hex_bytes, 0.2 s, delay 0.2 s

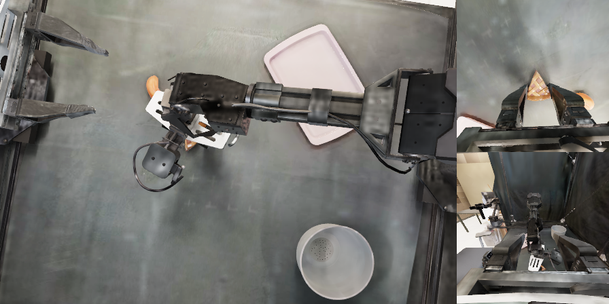R -164 423 114, 99 1 -17, -17 0 -99, 62. L -70 721 85, -6 99 -16, -89 2 46, 45. Camera 735, 0 100 7, 100 0 0

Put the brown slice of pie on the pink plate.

8008008008008008000008047F076A800800800FFF
